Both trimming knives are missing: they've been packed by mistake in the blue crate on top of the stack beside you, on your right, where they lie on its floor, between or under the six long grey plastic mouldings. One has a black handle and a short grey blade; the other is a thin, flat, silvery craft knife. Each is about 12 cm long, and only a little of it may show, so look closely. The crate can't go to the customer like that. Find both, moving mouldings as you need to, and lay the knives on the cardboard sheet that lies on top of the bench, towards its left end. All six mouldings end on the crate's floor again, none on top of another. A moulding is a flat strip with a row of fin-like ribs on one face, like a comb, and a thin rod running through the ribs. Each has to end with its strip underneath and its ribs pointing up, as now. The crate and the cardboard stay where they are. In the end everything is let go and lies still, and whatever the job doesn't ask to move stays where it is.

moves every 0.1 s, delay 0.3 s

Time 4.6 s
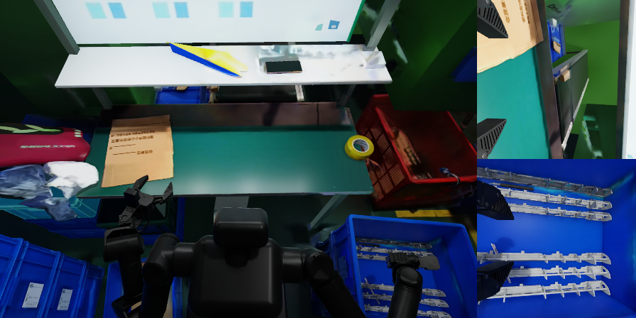C559 R681815283533594498494500400062e608727225 L417754377527529592596502471108e417768244

R513529483499501502488
R508522488
R508517491499501501482
R507517492500501501483
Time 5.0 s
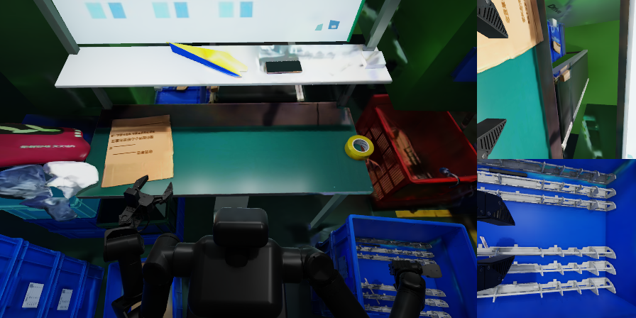C559 R685825278531595498493501400045e610729227 L417754377527529592596502471108e417768244

R506515492500501501488
R505513493500500501495
R504510496
R503508496499500501500
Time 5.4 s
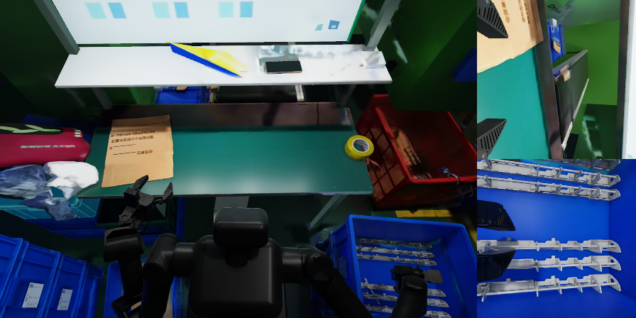C559 R689833273529596497491500400027e612730231 L417754377527529592596502471108e417768244

R502507497
R502507498
R502507497
R502507497500501501500
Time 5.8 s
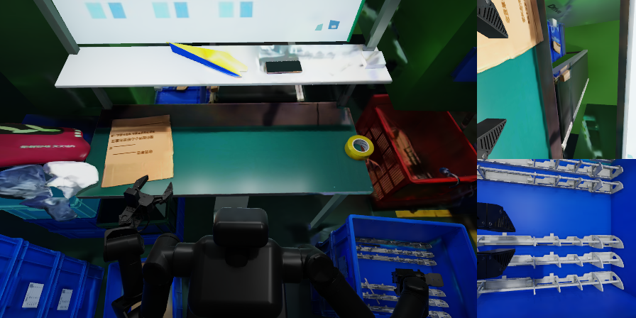C559 R691836271529596497491500400026e613731233 L417754377527529592596502471108e417768244

R501505498
R500503500
R499502501
R499501502
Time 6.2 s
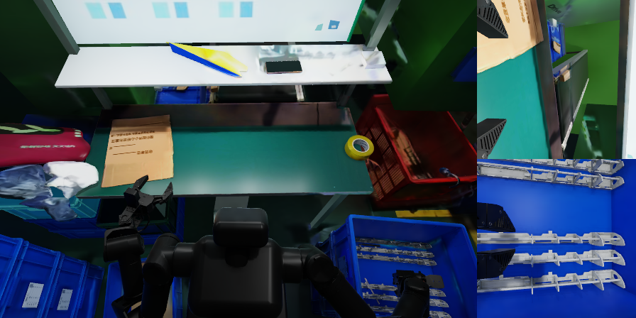C559 R692838270528596497490500401026e614731234 L417754377527529592596502471108e417768244

R499501502
R499501501
R498501501
R498501501
R499501501
R499501501
R499501501
R499501501
R499501501
R499501501
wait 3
R504514500
R507526500
R505519499
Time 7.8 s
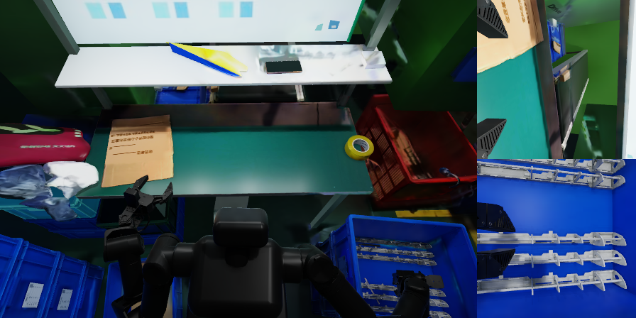C559 R692838270528596497490500401026e615732235 L417754377527529592596502471108e417768244

R505515500
R506517500
R505517499
R504513499
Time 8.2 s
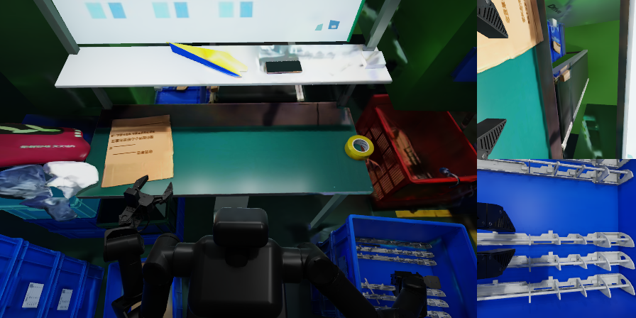C559 R694846270527596497490500401026e616735239 L417754377527529592596502471108e417768244

R503507499500500500474
R502502499500500500474
R501500499499499500484
hold
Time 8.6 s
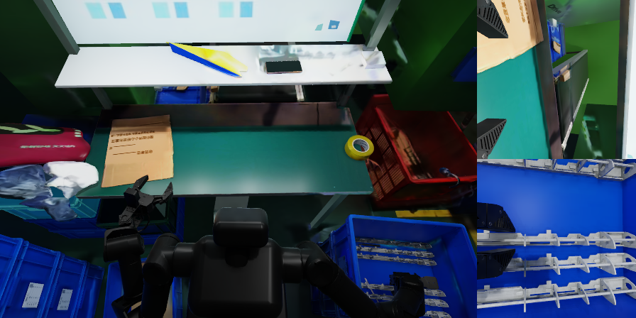C559 R695852270527596497490500401021e618737244 L417754377527529592596502471108e417768244

R500500500500500499495
R500500500500500499495
R500490499
R500480500
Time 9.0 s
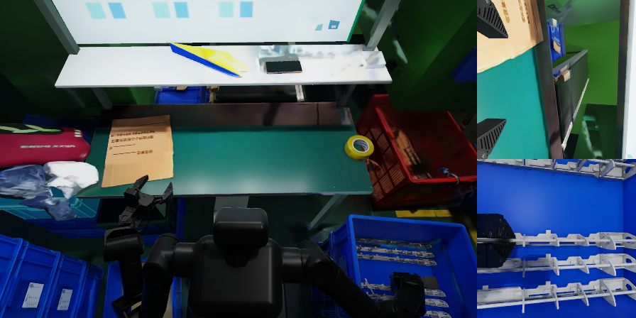C559 R696852270528596497490500400005e618737244 L417754377527529592596502471108e417768244

R502484499
R502494499
hold
hold
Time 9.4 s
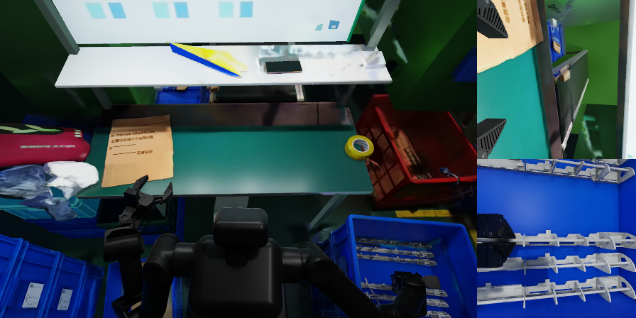C559 R696848271528596497490500400005e618736242 L417754377527529592596502471108e417768244

hold
R501500514
R503500529
R503500533
R503500532
R503501533
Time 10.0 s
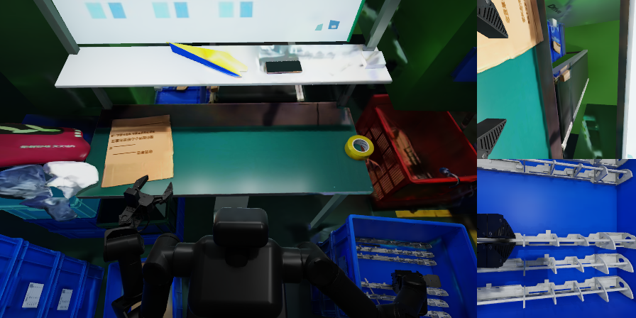C559 R696847273528596497490499400005e618736243 L417754377527529592596502471108e417768244

R504500531
R504507529
R503515529
R502513521
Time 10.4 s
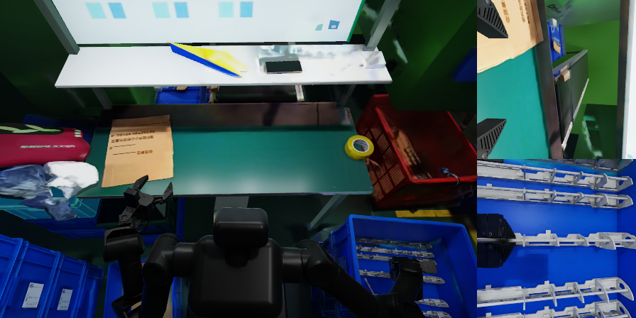C559 R697847286528596497491500400005e621738251 L417754377527529592596502471108e417768244

R501508509
R501504499499500500518
R501501500500500500518
R501500500500500500515
